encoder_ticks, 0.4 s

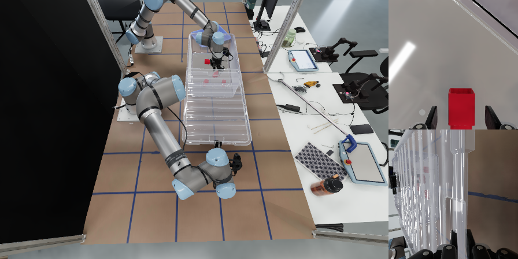R joints 32 -35 38 -37 -62 -72, 535 -747 179, 3 87 -49, -2 -49 -87, 13. L joints -117 -130 -79 -57 96 -65, 606 -49 43, 10 8 -99, 62 -78 0, 58. Camera 411 -1118 995, 0 49 -87, 100 -1 0
2411,1648,2479,1626,1341,1225,13,713,563,1149,1395,3144,1303,58

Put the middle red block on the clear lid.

2411,1648,2479,1626,1341,1225,0,715,546,1144,1418,3144,1306,58
